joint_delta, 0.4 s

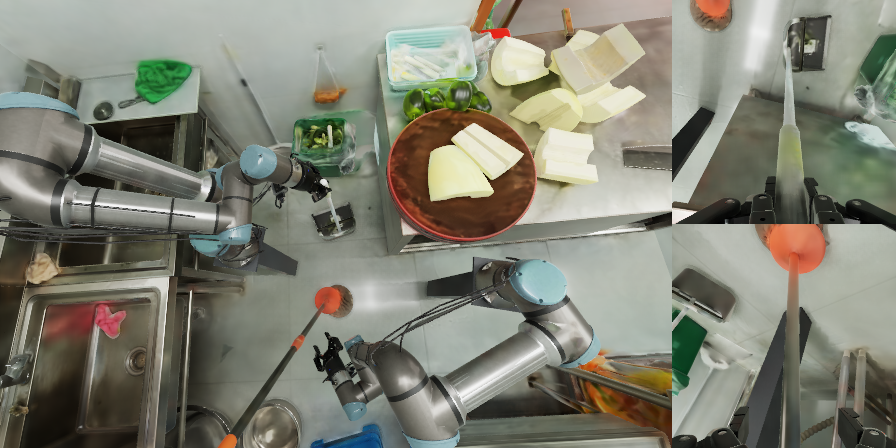R joints 216 -4 79 -178 -145 54, -313 135 -301, 59 59 -55, -80 53 -28, 75. L joints 10 -117 152 -151 -83 -15, 223 150 132, 21 -41 -89, 90 45 0, 25. Camera -107 -1 984, 24 11 -97, 15 -99 -8

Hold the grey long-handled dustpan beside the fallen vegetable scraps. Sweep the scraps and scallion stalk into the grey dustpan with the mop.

R500500500500500500501 L500532521446499500475
